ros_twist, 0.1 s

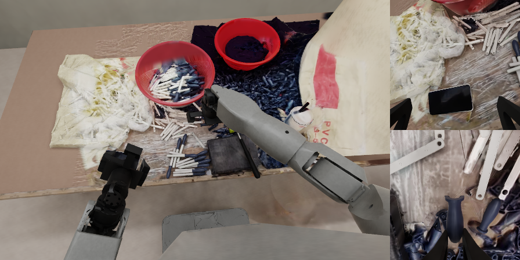R 549 -49 51, 0 1 -100, 99 12 0, 15. L 358 252 238, 77 0 -63, -33 -85 -41, 90. Base. Head -6 66. Camera 165 55 841, 41 -4 -91, -10 -100 0

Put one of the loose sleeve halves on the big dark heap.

right_twist: {linear: {x: 0.086, y: -0.212, z: -0.005}, angular: {x: -0.07, y: -0.10, z: -0.01}}
right_gripper: {position: 0.011}
left_twist: {linear: {x: 0.000, y: 0.000, z: 0.000}, angular: {x: 0.00, y: 0.00, z: 0.00}}
left_gripper: {position: 0.089}
cmd_vel: {linear: {x: 0.000, y: 0.000}, angular: {z: 0.00}}
head: {pan: 0.00, tilt: 0.00}
